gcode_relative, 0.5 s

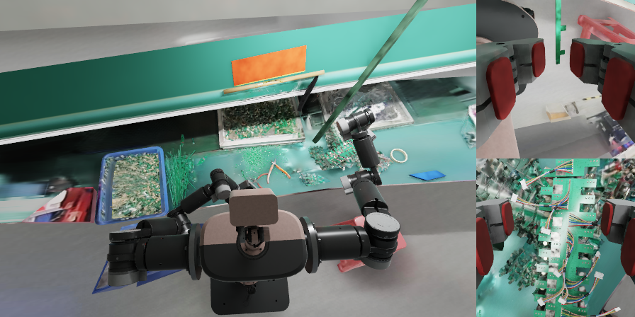R 551 -587 167, 27 -28 -92, -85 -52 -10, 105. L 257 -80 3, -14 -47 -87, 28 -86 42, 34. Camera -112 32 1308, 47 -1 -88, -5 -100 -2

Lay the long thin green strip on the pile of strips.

T1 G91 G1 X0.0 Y0.0 Z0.0 A0.0 B0.0 C0.0 S105.8
T2 G91 G1 X-0.6 Y-2.8 Z-4.2 A-0.1 B0.1 C0.1 S25.1
